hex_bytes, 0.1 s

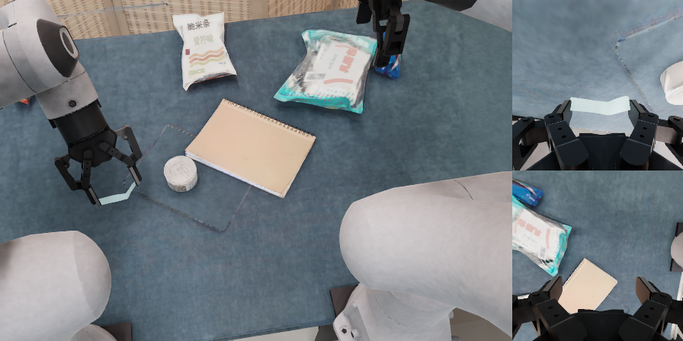R 170 549 562, 0 100 -1, 16 -1 -99, 85. L -245 790 448, 35 76 -54, 85 0 53, 65. Camera 852, 0 85 52, 100 0 0

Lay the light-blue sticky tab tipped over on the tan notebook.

8008008008008008000007F58077F07FD808817B31
